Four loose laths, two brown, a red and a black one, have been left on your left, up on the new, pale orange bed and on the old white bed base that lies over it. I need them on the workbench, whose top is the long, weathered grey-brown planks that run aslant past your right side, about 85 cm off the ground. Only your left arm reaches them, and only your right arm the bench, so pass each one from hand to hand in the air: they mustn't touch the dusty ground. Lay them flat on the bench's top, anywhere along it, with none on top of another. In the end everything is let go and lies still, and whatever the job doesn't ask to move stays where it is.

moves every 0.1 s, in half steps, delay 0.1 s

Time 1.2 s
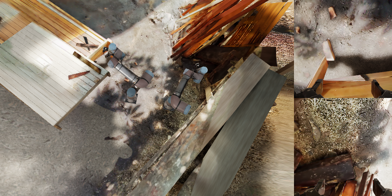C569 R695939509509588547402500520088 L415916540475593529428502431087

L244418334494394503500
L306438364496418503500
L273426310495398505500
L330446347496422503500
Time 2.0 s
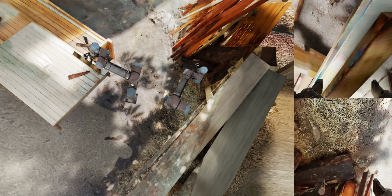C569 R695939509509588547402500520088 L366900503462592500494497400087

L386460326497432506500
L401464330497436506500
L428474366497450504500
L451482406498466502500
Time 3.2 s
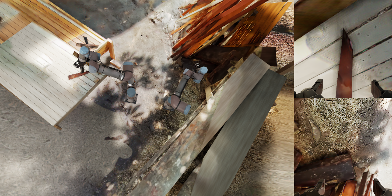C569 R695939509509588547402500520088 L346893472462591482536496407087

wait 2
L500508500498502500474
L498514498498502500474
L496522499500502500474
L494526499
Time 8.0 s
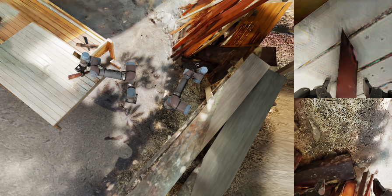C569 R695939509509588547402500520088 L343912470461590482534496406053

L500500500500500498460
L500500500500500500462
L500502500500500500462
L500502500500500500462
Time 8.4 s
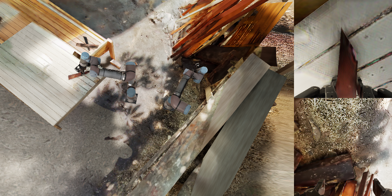C569 R695939509509588547402500520088 L343912470462591482534496406038

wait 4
L500494502
L500488502
L503476504
L504464503
L507458505
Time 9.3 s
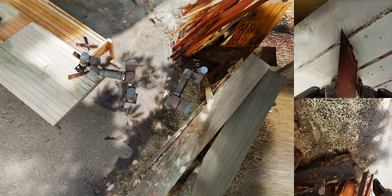C569 R695939509509588547402500520088 L343911470462591482534496406038

L509456505
L513444506
L515432508
L513442506
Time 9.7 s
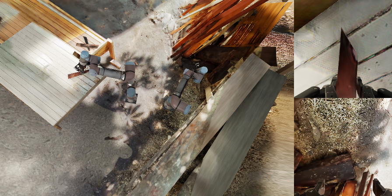C569 R695939509509588547402500520088 L344905470462591482534496406038

L509456505
L506474503
L502486502
L502492502
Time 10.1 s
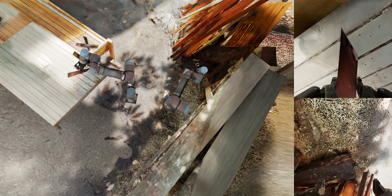C569 R695939509509588547402500520088 L345900471462591482534496406038

L500496502
hold
hold
hold
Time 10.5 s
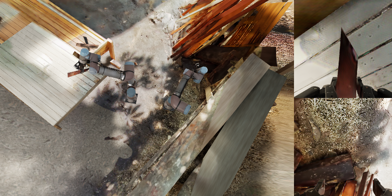C569 R695939509509588547402500520088 L345899471462591482534496406038

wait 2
L502498514500504500490
L510494557500518502490
L522488620501540504490
L544478696499568506490
L578470768497594508490
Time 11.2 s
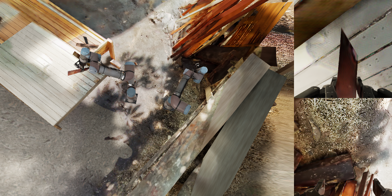C569 R695939509509588547402500520088 L346899477460591485528496404038

L571474729497580508490
L606468768495596511490
L587476698497572508490
L629468743498592512490
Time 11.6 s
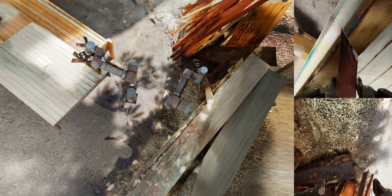C569 R695939509509588547402500520088 L355895507454589499493495400038

L605476686497572508490
L658466731498594512490
L628474677497572510490
L682466714498592514490
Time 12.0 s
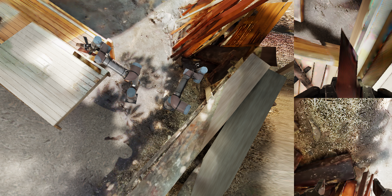C569 R695939509509588547402500520088 L369892532453587514460493409038

L644472660500572512490
L696466688498590516490
L656472641500570514490
L703466659500584518490
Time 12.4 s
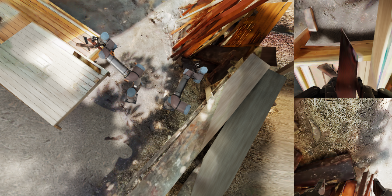C569 R695939509509588547402500520088 L388888555455585529432489427038

L733464659501592520490
L692470626502574516490
L703470616502576516490
L686472592502568516490
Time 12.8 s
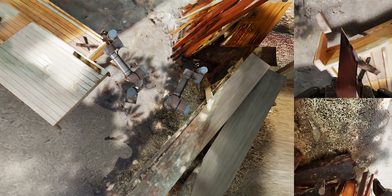C569 R695939509509588547402500520088 L412884573462582543413483454038

L655476572502556512490
L611482548501540510490
L570490527501524506490
L538494513503514504490
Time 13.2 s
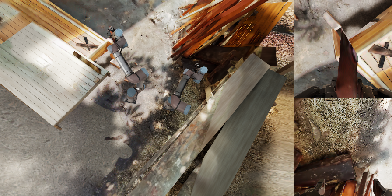C569 R695939509509588547402500520088 L431882583469580552405479476038

L519496506502506502490
L508498503
L504498501
hold
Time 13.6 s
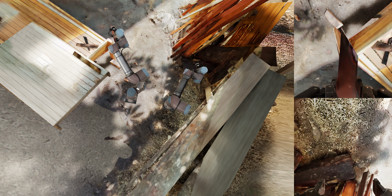C569 R695939509509588547402500520088 L434881584470579554405478479038

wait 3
L513498504500506500490
L555492519501520504490
L620484537501540510490
L698472550504566516490
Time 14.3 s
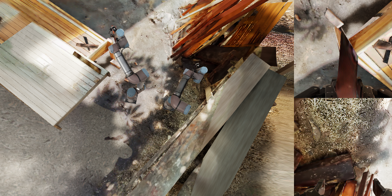C569 R695939509509588547402500520088 L436881585471579555404478482038

L778460556509590523490
L738466543507578519490
L789458530511592525490
L718470515509570519490
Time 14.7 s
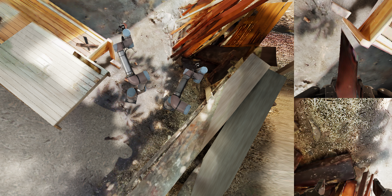C569 R695939509509588547402500520088 L463877591484575564405470511038

L778460497513588522490
L713470492510568517490
L778460467517588522490
L714468468514568516490
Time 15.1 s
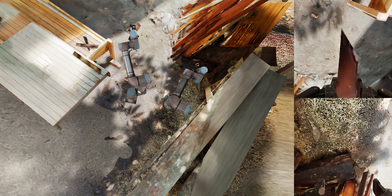C569 R695939509509588547402500520088 L493873592500572570417461539038

L774458435521588521490
L710468444517568518490
L758460409523584521490
L696470426518564516490
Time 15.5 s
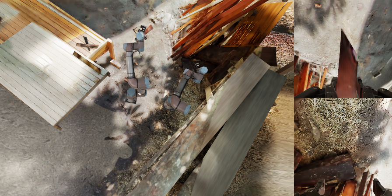C569 R695939509509588547402500520088 L522868586517567572437452560038

L732462392523578519490
L744458365527586519490
L697466385522570515490
L692464369524570515490
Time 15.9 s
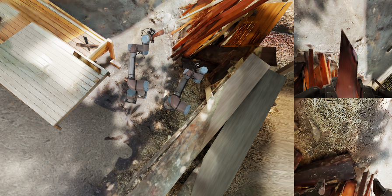C569 R695939509509588547402500520088 L550864575535563570462442572038

L665468375522562511490
L633474394517552510490
L593482423513536506490
L556490452508522503490
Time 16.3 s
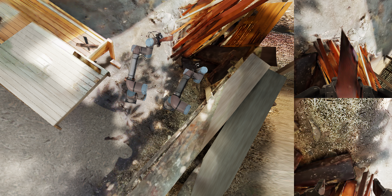C569 R695939509509588547402500520088 L570860560550559564485434573038

L529494474504512501490
L515498488502506502490
L505500495
hold
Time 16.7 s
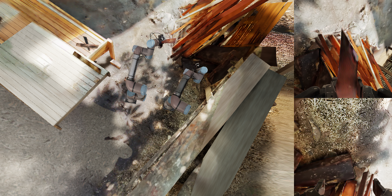C569 R695939509509588547402500520088 L575859556554558562491431572038

hold
hold
R497492506500496500500
R483472524502486498500
R465440553505470493500
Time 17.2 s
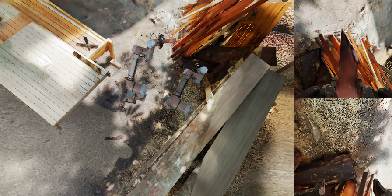C569 R695939509509588547402500519087 L576859556554558561492431572038

R437402585511450489500
R404362616514430484500
R371326638519412479500
R390356612516426482500
